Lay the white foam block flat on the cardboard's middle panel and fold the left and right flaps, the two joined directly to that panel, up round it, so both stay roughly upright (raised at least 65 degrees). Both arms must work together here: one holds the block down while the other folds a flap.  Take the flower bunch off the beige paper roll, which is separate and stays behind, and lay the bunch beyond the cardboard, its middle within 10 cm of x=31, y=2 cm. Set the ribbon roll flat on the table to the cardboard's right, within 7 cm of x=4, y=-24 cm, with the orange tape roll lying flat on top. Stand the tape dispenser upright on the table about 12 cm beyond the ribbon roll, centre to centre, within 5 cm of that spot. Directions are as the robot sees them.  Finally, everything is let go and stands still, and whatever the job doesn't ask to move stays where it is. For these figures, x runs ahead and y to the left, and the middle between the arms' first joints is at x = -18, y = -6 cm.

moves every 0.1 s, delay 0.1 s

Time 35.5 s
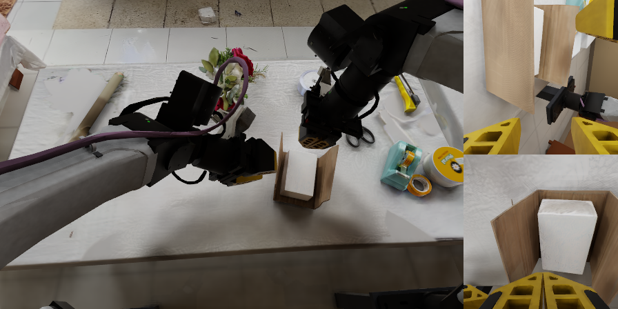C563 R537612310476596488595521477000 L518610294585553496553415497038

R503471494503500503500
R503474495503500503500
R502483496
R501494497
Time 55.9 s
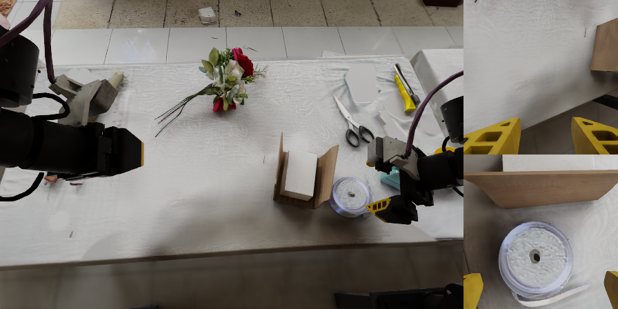C563 R570622294447584509530508595093 L463593291547584525588452494038

R518498512491529495500
R519498513492529495500
R519498513492529495500
R520498512492529494500
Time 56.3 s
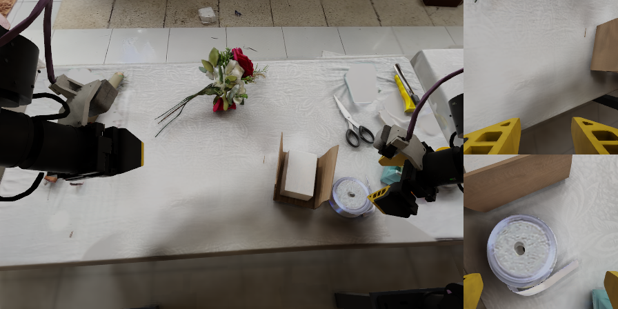C563 R574621296454588514554515583093 L463593291547584525588452494038

R520497513492529494500
R520498513492529494500
R520499512492530494500
R520501511491530494500
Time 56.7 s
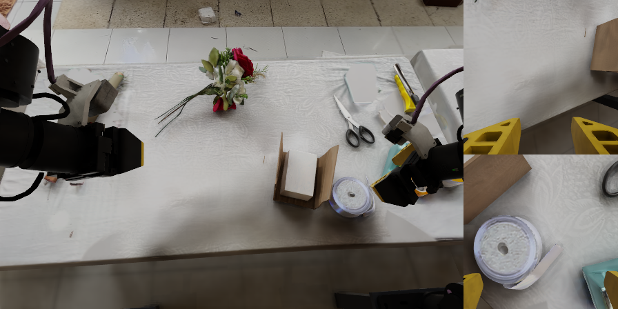C563 R578620299463591518574517565093 L463593291547584525588452494038

R521502511491530494500
R521502512491529495500
R521502512491529495500
R521501511491529494500
